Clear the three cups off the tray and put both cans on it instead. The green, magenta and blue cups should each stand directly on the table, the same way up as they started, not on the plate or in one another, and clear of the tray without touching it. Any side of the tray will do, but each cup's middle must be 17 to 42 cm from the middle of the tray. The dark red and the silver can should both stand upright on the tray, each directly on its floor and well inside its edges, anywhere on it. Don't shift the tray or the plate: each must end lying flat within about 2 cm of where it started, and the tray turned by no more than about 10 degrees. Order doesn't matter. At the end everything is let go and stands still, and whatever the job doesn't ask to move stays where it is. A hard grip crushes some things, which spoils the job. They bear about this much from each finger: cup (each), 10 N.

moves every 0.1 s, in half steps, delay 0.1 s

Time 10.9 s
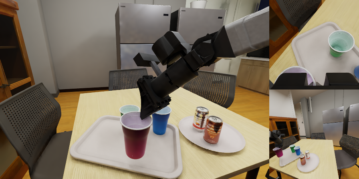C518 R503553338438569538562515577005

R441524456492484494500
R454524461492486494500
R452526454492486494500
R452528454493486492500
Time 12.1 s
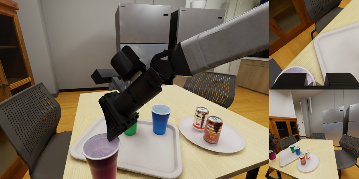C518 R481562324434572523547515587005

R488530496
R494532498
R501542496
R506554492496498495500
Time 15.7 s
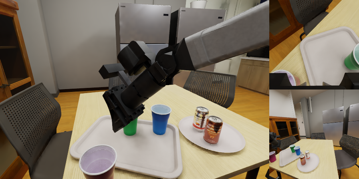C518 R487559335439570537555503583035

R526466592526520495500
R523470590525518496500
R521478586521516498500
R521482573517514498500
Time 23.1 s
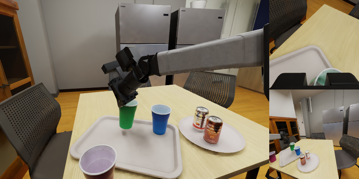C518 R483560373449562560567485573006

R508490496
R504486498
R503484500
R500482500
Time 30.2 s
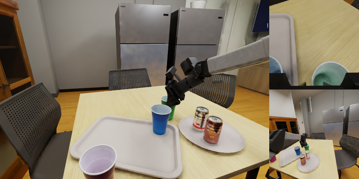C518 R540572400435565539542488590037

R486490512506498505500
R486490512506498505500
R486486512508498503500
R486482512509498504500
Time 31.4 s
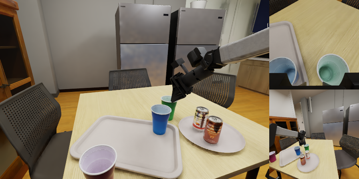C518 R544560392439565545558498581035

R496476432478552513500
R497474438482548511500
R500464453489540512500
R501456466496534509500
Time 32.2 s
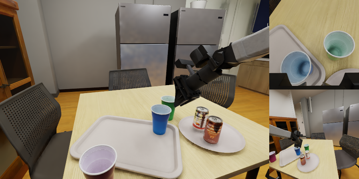C518 R544561377452570552582515555035

R499468472501514506500
R497468473502512504500
R499468474502512504500
R499466482503508502500
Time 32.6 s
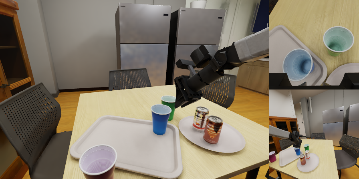C518 R544561373454571553585518550035

R500466487505506504500
R500468490505504504500
R500468490
R500470490
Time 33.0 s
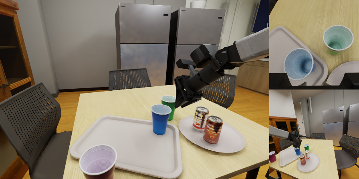C518 R544560373455571554586518548035

R500470490
R499472492
R498480496
R500496497
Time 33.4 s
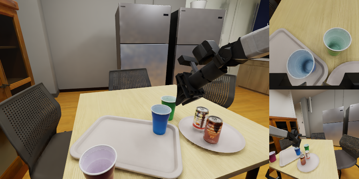C518 R544556372454569556586518548035

R501508498
R502512497
R501510498
R501508498
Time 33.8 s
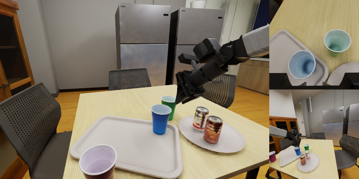C518 R544555372454569556586518548035

R501508498
R500508500
R500508500
R500508500
R500506500
R500506500
R500506500
R500506500
R500506500
R500506500
R500504500
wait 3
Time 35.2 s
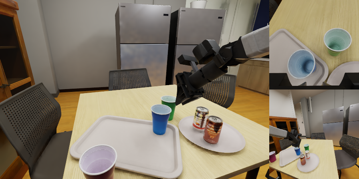C518 R544556372455569556586518547035

hold
R482494524500500497500
R464492548
R459490552
R465510541500500497500
R477530528
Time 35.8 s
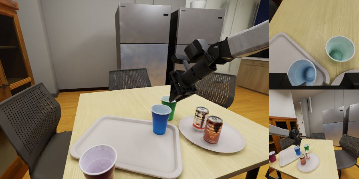C518 R539556379455569556586517548035

R480542527
R488536519
R489526514
R489512514503500500500
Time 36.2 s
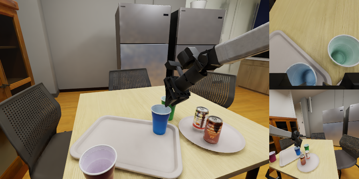C518 R536564381457573553586517547035

R488508516
R487506518506500502500
R490508517506500502500
R490506520508500503500
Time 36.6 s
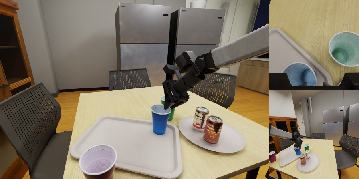C518 R536567381458574552587517547035

R490504520508500503500
R488504519508498503500
R488502519508498503500
R490498517508498503500
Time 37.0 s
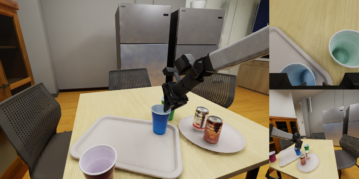C518 R536570382458574552587516547035

R491492516508500503500
R491486516509500504500
R491486516509500504500
R491486516508498503500
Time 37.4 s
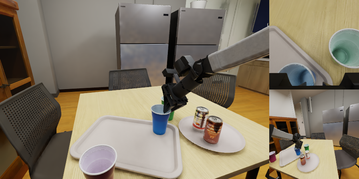C518 R535571382458574552587516547035

R493488512506498502500
R496490509
R496496505
hold
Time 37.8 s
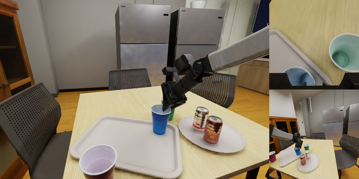C518 R534569384457572554586516548035

hold
hold
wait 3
R500500500500500500472
R500500500500500500472
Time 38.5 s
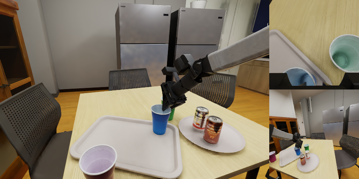C518 R534569384457572554586516548029

R500500500500502500485
hold
hold
hold
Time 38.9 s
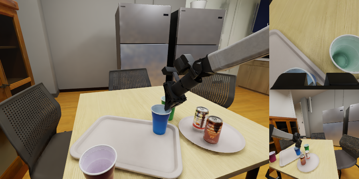C518 R534569384456572554586516548005

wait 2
R501458498
R501416498
R501420498
R502436497
R508466486
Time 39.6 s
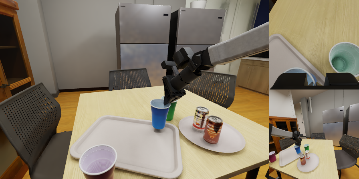C518 R533562386457571556586515548005

R510480480
R509476484
R507474488
R504472491
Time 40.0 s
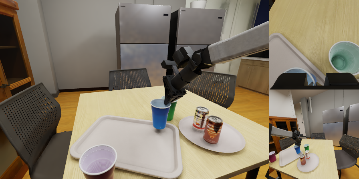C518 R534563385458573554587515548005

R504472495
R501480498
R503492500
R501508498
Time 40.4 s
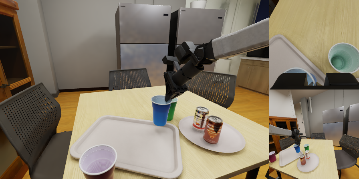C518 R534558385457571555587515548005

R501514498
R501514498
R501512498
R503512500
R503512500
R501510498
R500510500
R500508500
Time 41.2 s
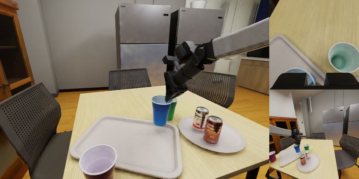C518 R534558384457572555587515548005

R499506502
R499506502
R499506502
R499506502
R499506502
R499506502
R517500478
R533494452
R531486451
R536452452508500503500
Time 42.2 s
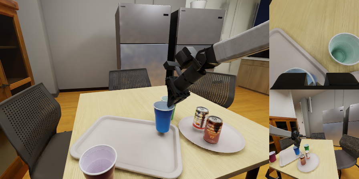C518 R537565378459576550587516547005

R536424462518502509500
R546422452518502509500
R533430469518502509500
R531444471517502508500
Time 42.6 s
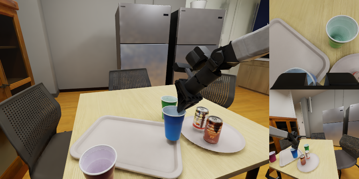C518 R544562367460577550588516546005

R535456463515502506500
R547464443511502506500
R536460462512502507500
R535458466515502506500
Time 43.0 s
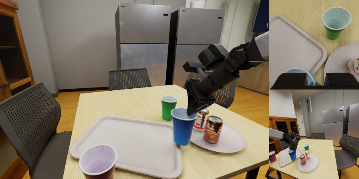C518 R551561358461577550588516544005

R535462463517500508500
R543470445514500505500
R533470462514500505500
R525488476514500505500
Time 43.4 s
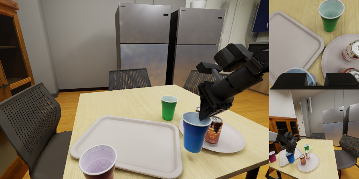C518 R557561349461576552589517543005

R519506484514498505500
R522522481512498504500
R519516484513498502500
R507502500516498505500
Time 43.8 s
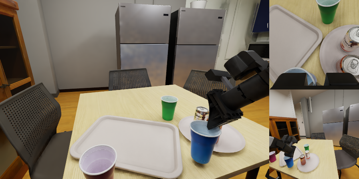C518 R562567343461577551589517542005

R498490516518498506500
R495486524520498507500
R496488522518498506500
R498496516515498504500
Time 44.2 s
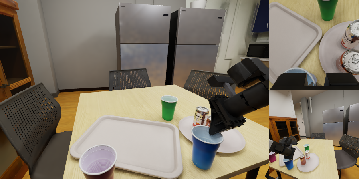C518 R562569342460575553589517542005

R500500513512498501500
R500504513509498502500
R502506511509498502500
R501504508507500500500
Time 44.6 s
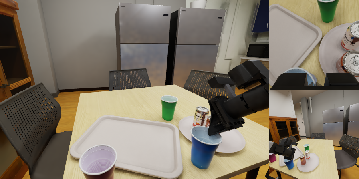C518 R562570343459573555589517543005

R504504505
R503504502
R506504502
R504504501
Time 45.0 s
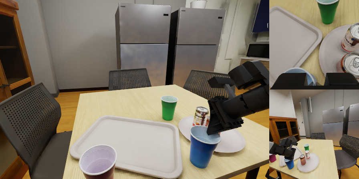C518 R562570343458572556588517543005

R504504501
R506504499
R506504499
R504504498
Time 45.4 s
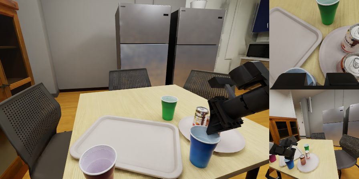C518 R561571344458571557588517544005

R504504498
R505504496
R505504496
R505504496
R505502496
R505504496
R505504496
R504502495
R504502495
R504502498
R502502497
R502502497
R502502497
R502502497
R502502497
R502502497
R502502497498500499530
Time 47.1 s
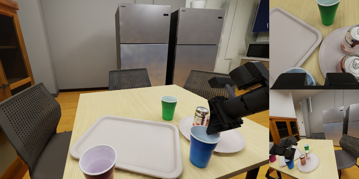C518 R562571344458571557588517544006

R502502497498500499530
R494496501500498503518
R486484515507498508500
R484478521510498510500
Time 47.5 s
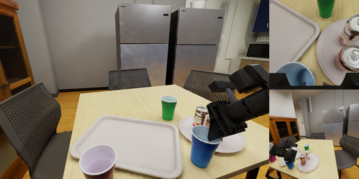C518 R564574341462575554589515543036

R484478521508498509500
R486480519508498509500
R487482518507498508500
R493460510506500505500
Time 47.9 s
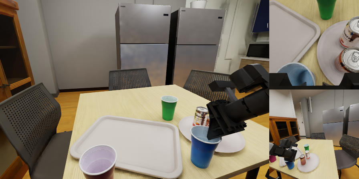C518 R563573342461574555589515543035

R501440498505500504500
R520416497502506497540
R538402496500512490540
R556428509496518482526
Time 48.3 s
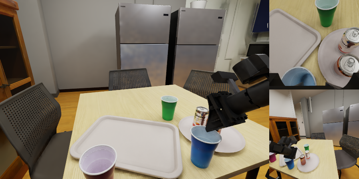C518 R563563344459570558589515544059

R566464512490522477505
R570500507485522474500
R556520495481518476500
R546526495483512480500
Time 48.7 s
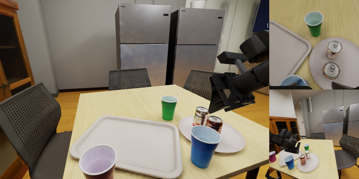C518 R570553349469570564593510535075

R540524497486510482500
R538518503489510484500
R532512507491508486500
R526510505492506487500
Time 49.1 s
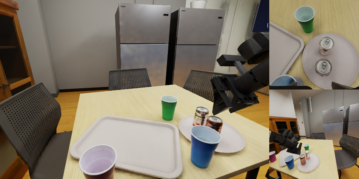C518 R575554351476575562595506530075

R525510504493506490500
R526512502493506490500
R526512502491506488500
R523512500493504490500
